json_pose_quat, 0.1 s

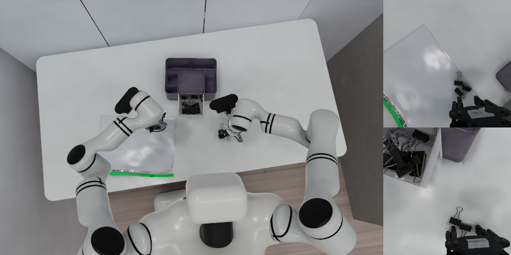R 280 -141 16, 0 0 -100, 22 -98 0, 47. L 346 130 76, 3 1 -100, 71 -71 1, 33. Camera 119 28 1183, 17 -2 -98, -13 -99 0
{"right": {"position": [0.280, -0.141, 0.016], "rotation": [0.002, 0.994, 0.111, 0.000], "gripper": 0.047}, "left": {"position": [0.346, 0.130, 0.076], "rotation": [0.002, 0.923, 0.384, 0.015], "gripper": 0.033}}

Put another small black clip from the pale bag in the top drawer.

{"right": {"rotation": [0.002, 0.994, 0.112, 0.001]}, "left": {"position": [0.343, 0.129, 0.055], "rotation": [0.002, 0.889, 0.458, -0.001], "gripper": 0.032}}
